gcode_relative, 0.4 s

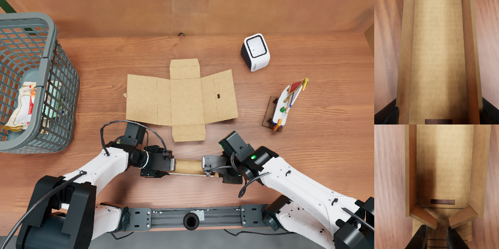R 150 -92 24, 1 29 -96, 100 -8 -1, 17. L 172 101 14, -6 -62 -78, -100 9 1, 53. Camera 60 30 793, 33 -1 -95, -3 -100 0

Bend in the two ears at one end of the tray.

T1 G91 G1 X-3.7 Y-17.5 Z22.0 A0.7 B3.3 C-8.4 S15.7
T2 G91 G1 X0.0 Y0.0 Z0.0 A0.0 B0.0 C0.0 S50.2
